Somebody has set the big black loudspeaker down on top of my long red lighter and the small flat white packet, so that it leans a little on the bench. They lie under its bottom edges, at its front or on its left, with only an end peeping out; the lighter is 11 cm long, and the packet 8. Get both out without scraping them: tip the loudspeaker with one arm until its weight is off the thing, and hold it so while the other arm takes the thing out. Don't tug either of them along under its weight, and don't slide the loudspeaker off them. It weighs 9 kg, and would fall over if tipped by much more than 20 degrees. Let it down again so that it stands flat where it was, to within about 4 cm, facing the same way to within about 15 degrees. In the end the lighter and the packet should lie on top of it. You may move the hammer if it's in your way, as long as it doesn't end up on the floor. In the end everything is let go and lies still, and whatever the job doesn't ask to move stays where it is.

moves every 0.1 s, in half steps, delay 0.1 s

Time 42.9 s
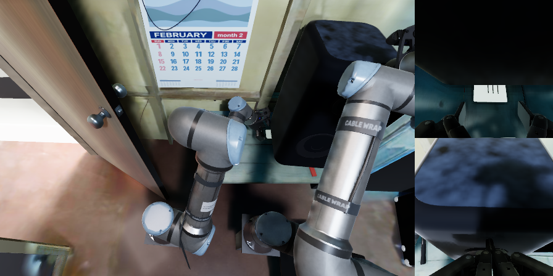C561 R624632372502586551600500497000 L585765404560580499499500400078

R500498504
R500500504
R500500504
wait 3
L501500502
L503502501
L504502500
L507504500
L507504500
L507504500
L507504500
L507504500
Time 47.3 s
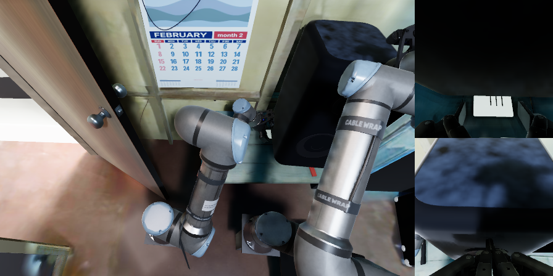C561 R624632372502586551600500497000 L591770404560580499499500400078

L500506500
L500500500
hold
L499498498
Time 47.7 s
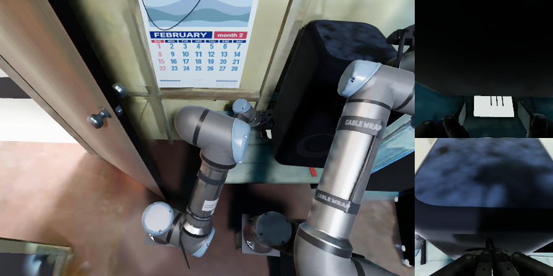C561 R624632372502586551600500497000 L591770404560580499499500400078

hold
L499494498
L499492498
L500492500500500500460
L500492500500500500460
L500494500502500499460
L500494500
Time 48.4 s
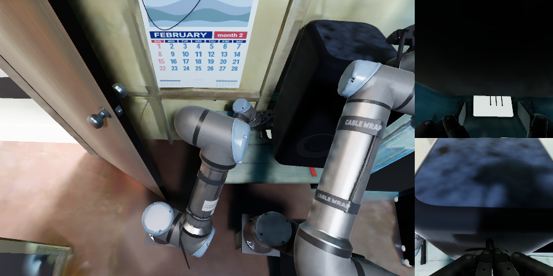C561 R624632372502586551600500497000 L591769404560580499499499400072

L500498500500500500460
L497500499500500500460
L496496498498500501460
L496496498500500500460
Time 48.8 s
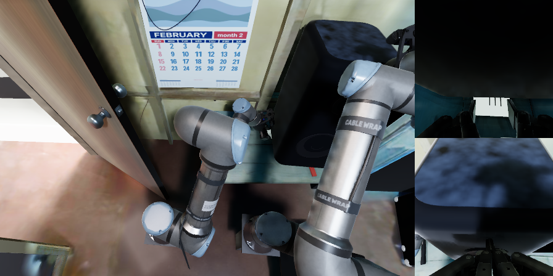C561 R624632372502586551600500497000 L591768404561580499499500400049

L497496499500500500460
L497496499
L498496501
L498496501
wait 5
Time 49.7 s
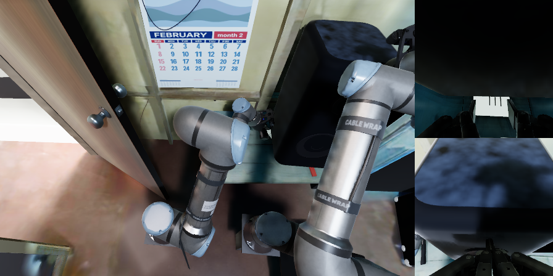C561 R624632372502586551600500497000 L590768404561580499499500400049

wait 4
L490500494
L478500490
L469498486
L461498483
L458498483
L455498482
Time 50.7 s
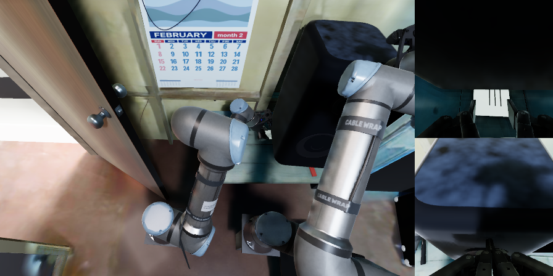C561 R624632372502586551600500497000 L587768403561580499499500400049

L457498481498500501490
L456494484
L456492484499498503490
L454490485
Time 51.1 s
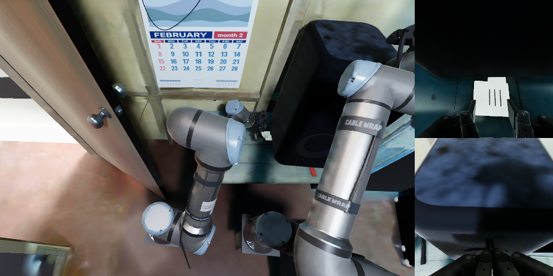C561 R624632372502586551600500497000 L582767401560580499499500400049

L458488487
L458472492501494502490
L459456496500492500490
L461414504500488500490
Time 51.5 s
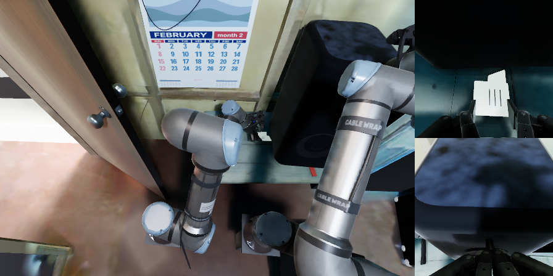C561 R624632372502586551600500497000 L577765399560580500500500400049

L463376507499486498490
L468346512500484496490
L471326514500484496490
L475314517500484496490
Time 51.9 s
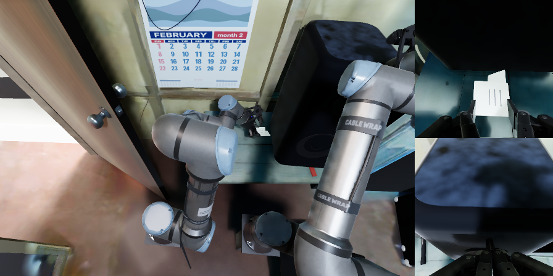C561 R624632372502586551600500497000 L572752400560580503505500400049

L483354514500488496490
L485352518500488496490
L487348521500488496490
L487332526501486495490
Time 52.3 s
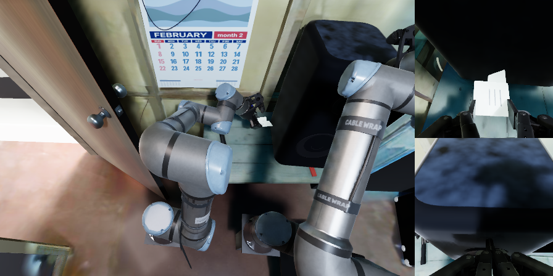C561 R624632372502586551600500497000 L570733402562579506511500401049

L488318532501486495490
L492356526501490497490
L491354528501490497490
L491350533501490497490
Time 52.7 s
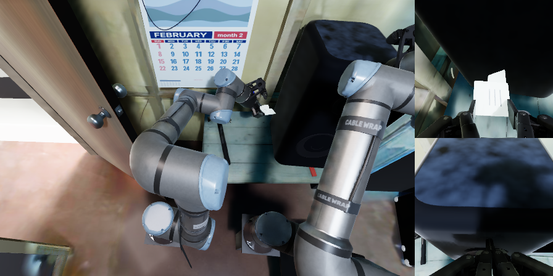C561 R624632372502586551600500497000 L569713405563577510516500401049

L491334537501488497490
L493320543501488497490
L494360533501492497490
L495356535501492497490
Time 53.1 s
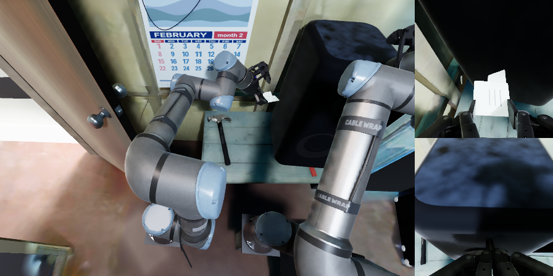C561 R624632372502586551600500497000 L568694410563577513520500402049

L494352538501492497490
L495336544500490496490
L496322546500488496490
L498360536501492497490
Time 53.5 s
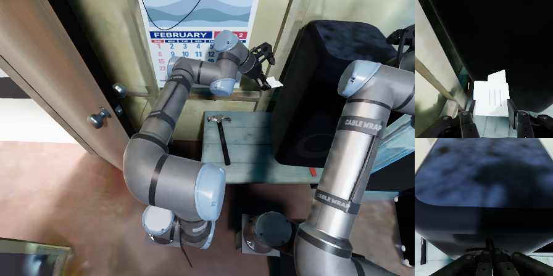C561 R624632372502586551600500497000 L567676414564576515524500403049

L499358538501492497490
L501354538501492497490
L503338542500490496490
L510326545500488496490
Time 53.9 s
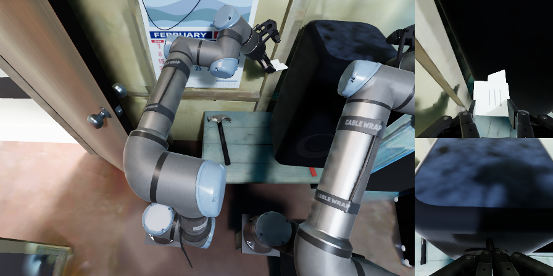C561 R624632372502586551600500497000 L567658419564575518527500404049

L510364533501490497490
L514360533501490497490
L531358530501492497490
L549346529501492497490
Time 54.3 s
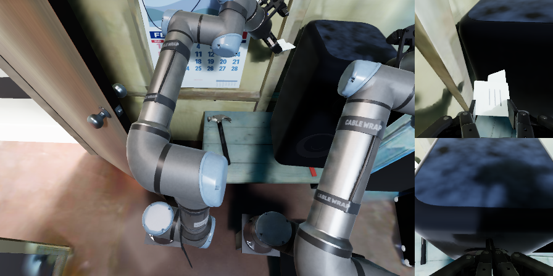C561 R624632372502586551600500497000 L568639424564573521531500405049

L568356523501492497490
L584374514499492498490
L580410507499494498490
L574440501
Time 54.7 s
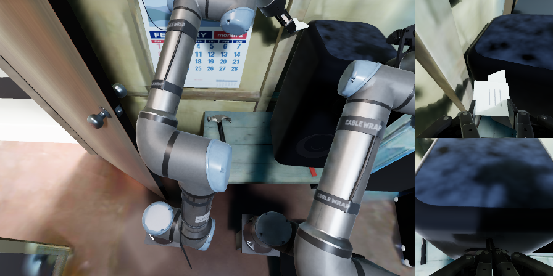C561 R624632372502586551600500497000 L575621427564573524534500406049

L564464498
L558478497500496500490
L553486495
L546492497
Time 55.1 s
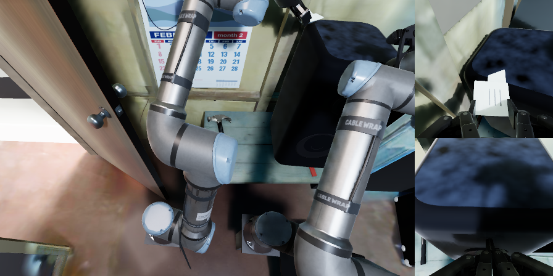C561 R624632372502586551600500497000 L583615427564572525536500407049

L546498497
L546502497
L548506496498498501490
L548508496
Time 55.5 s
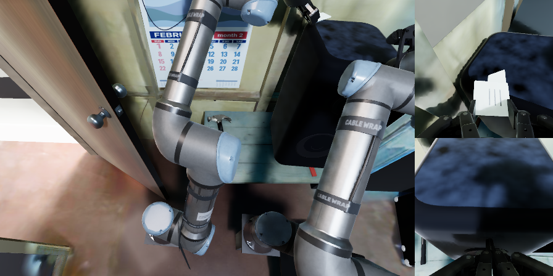C561 R624632372502586551600500497000 L589614426564572525537500407049

L550510495
L550512495498496501490
L550512495
L539510496
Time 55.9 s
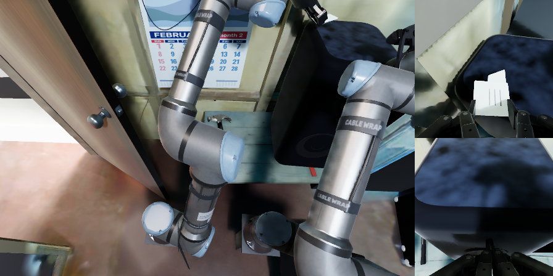C561 R624632372502586551600500497000 L594615425564573526538500407049

L535512496
L533516497
L533518497
L531518498500498500490
